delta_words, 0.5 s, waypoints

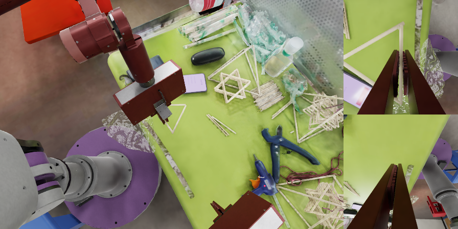R 118 561 -104, -17 96 21, -77 0 -64, 0. L -24 546 136, 20 93 -31, -82 -2 -57, 4. Camera 655, 0 97 26, 100 0 0

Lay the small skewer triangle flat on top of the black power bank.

R right 1 up 2 away 2 tipaway 0 L left 71 down 4 away 135 cw 3 tipright 1 close 4
